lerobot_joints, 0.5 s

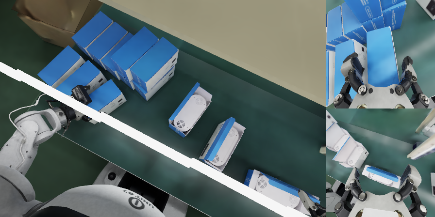R joints -112 -46 148 -120 -9 -29 73, 352 -444 308, 74 34 -58, 39 -92 -4, 120. L joints 129 -72 -114 -123 78 -36 -17, 299 331 116, 76 -31 -57, -48 -86 -17, 109. Camera 239 -1 918, 19 10 -98, 46 -89 0
{"right_j1.pos": -112.4, "right_j2.pos": -45.9, "right_j3.pos": 147.8, "right_j4.pos": -119.8, "right_j5.pos": -9.1, "right_j6.pos": -28.9, "right_j7.pos": 72.7, "right_grip.pos": 100, "left_j1.pos": 128.8, "left_j2.pos": -72.4, "left_j3.pos": -114.4, "left_j4.pos": -123.0, "left_j5.pos": 77.8, "left_j6.pos": -36.3, "left_j7.pos": -17.3, "left_grip.pos": 90}

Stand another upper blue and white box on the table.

{"right_j1.pos": -112.4, "right_j2.pos": -45.9, "right_j3.pos": 147.8, "right_j4.pos": -119.8, "right_j5.pos": -9.1, "right_j6.pos": -28.9, "right_j7.pos": 72.7, "right_grip.pos": 100, "left_j1.pos": 124.2, "left_j2.pos": -69.5, "left_j3.pos": -115.4, "left_j4.pos": -127.8, "left_j5.pos": 68.0, "left_j6.pos": -34.7, "left_j7.pos": -30.7, "left_grip.pos": 100}
